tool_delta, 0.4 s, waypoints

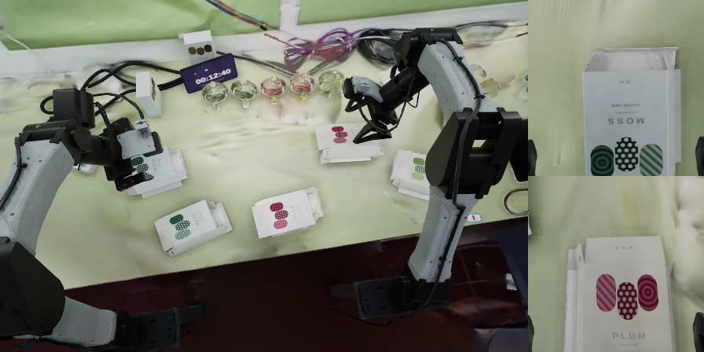R 218 712 371, -59 77 -24, -6 26 97, 98. L -280 705 280, 33 91 25, 33 14 -93, 98. Camera 809, 0 95 32, 100 0 0

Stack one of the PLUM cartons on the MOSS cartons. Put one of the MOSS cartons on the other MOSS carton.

R480506527501499501500 L488507530498505499500
